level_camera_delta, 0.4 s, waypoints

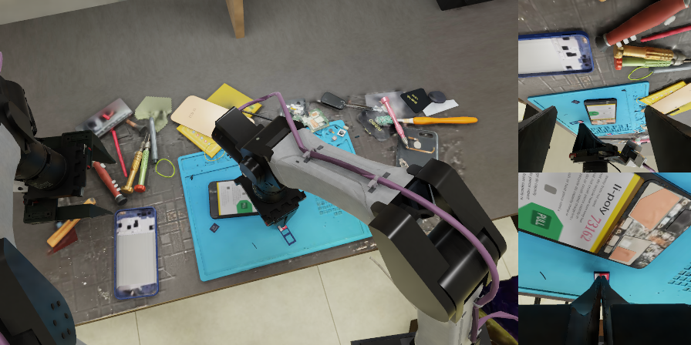R 35 786 214, -1 100 1, 85 0 53, 0. L -254 705 247, 16 99 6, -6 -5 100, 86. Camera 809, 0 93 36, 100 0 0

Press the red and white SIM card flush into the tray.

R502504498498500499500 L500500500500500500501
